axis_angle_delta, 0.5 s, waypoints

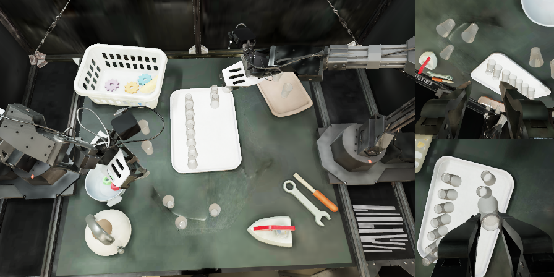R 182 -102 166, 36 33 -87, 35 -91 -20, 25. L -69 152 183, 11 -55 -83, 79 56 -26, 52. Camera -295 -3 842, 41 -2 -91, -5 -100 0

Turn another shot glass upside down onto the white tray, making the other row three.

right position: -1.2 3.7 -4.3; rotation: -0.53 0.53 -0.66 19.1; gripper: 2.0
left position: -6.9 -1.0 -6.3; rotation: 0.71 -0.61 -0.34 15.6; gripper: 5.2
